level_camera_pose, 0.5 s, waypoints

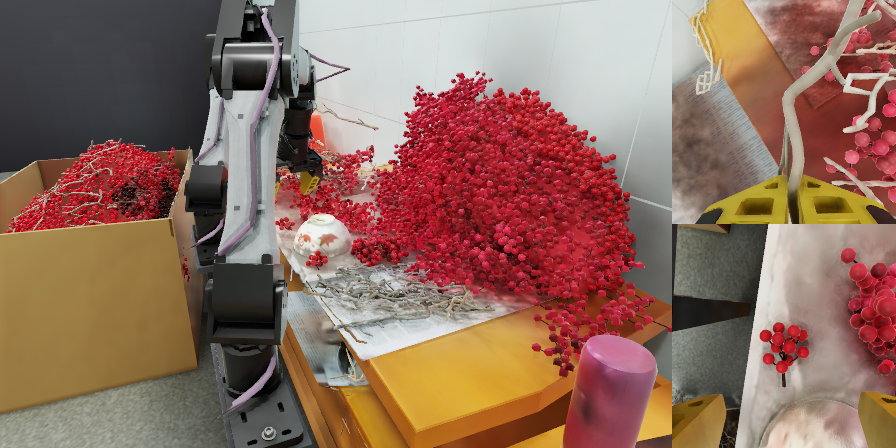R -100 275 862, -15 96 25, 86 1 51, 65. L -110 175 1279, 58 81 8, -18 22 -96, 3. Camera 368, 0 37 93, 100 1 0
R475569466485596525586501551065 L472544570558581508482522404003

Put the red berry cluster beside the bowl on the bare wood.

R474576467487597521587500550066 L472550573558581508482523404000
